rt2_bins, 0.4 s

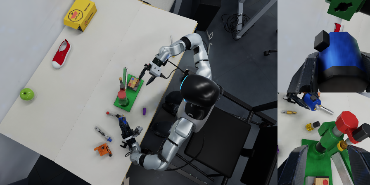R 265 14 257, 17 87 -47, 93 1 37, 40. L 278 233 125, 79 -61 6, -17 -31 -94, 38. Camera 156 274 1159, 11 -21 -97, -88 -47 0

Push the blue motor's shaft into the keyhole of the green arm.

0 128 128 128 128 128 128 123 138 112 130 163 110 104 254
